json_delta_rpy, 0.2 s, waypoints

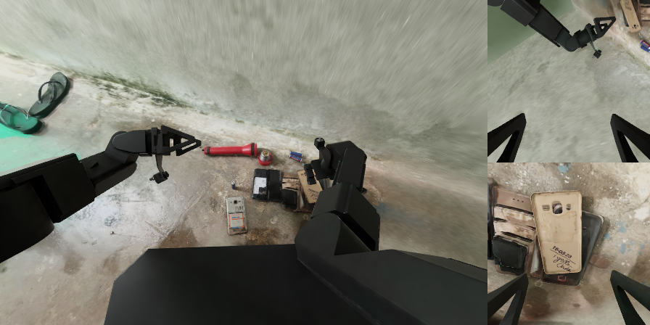R 530 -249 95, 1 -2 -100, 16 -99 2, 88. L 554 146 300, 1 -100 -2, 49 2 -87, 92. Base. Camera 222 22 766, 49 -1 -87, -3 -100 -1

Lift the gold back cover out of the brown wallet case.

{"right": {"position": {"x": 2.4, "y": 5.5, "z": -9.9}, "rotation": {"roll": 1.0, "pitch": -1.1, "yaw": 0.0}, "grip": 0.89}, "left": {"position": {"x": 0.1, "y": 0.2, "z": 0.0}, "rotation": {"roll": 0.0, "pitch": 0.0, "yaw": 0.1}}}
